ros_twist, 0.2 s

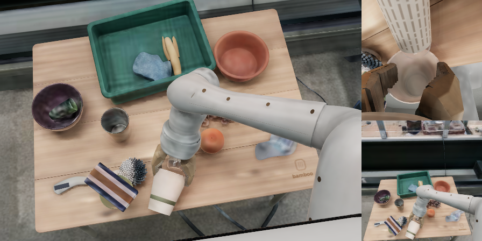R 391 -2 51, -43 31 -85, -44 -89 -10, 92. Camera 154 18 1082, 36 -5 -93, -14 -99 0

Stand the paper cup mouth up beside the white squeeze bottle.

twist: {linear: {x: -0.017, y: 0.009, z: 0.110}, angular: {x: 0.04, y: -0.24, z: 0.20}}
gripper: {position: 0.090}
